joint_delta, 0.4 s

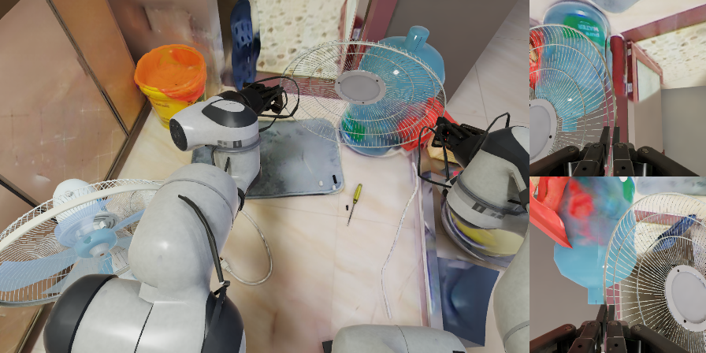R joints -12 -39 -18 -150 85 162 77, 463 -483 471, 94 -4 -33, 4 100 1, 5. L joints 85 -8 -107 -114 -104 152 -72, 658 -108 451, 62 -70 -35, 75 67 0, 6. Camera 19 33 1080, 51 -8 -86, -16 -99 0

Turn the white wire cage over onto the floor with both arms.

R465583589532317482746495 L533429517528677433259494
